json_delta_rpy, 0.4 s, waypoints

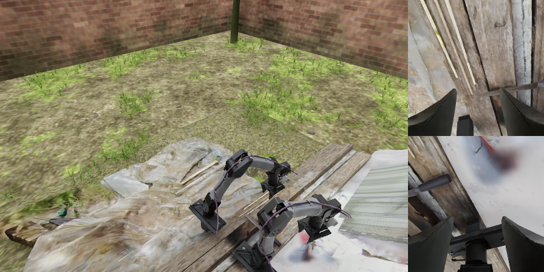R 223 -278 241, 11 -8 -99, -40 -92 3, 59. L 356 24 156, 14 -9 -99, -27 -96 5, 55. Camera -523 -376 1310, 52 59 -62, 75 -66 0

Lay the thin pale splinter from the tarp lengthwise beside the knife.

{"right": {"position": {"x": -2.9, "y": 7.1, "z": 6.2}, "rotation": {"roll": 0.9, "pitch": -1.8, "yaw": 1.2}, "grip": 0.69}, "left": {"position": {"x": -12.7, "y": 29.9, "z": -1.0}, "rotation": {"roll": 2.7, "pitch": -0.7, "yaw": -4.6}, "grip": 0.69}}
